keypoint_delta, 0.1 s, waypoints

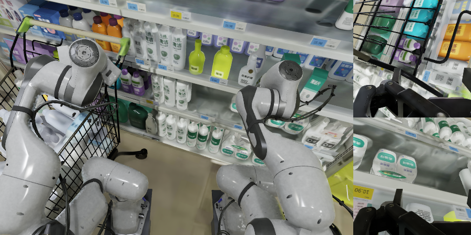R 334 738 655, 1 88 47, -100 1 2, 88. L -300 584 678, -22 71 67, -10 -70 71, 88. Camera 1141, 0 80 60, 100 0 0

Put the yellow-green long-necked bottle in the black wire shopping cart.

L554513496509492505555494522
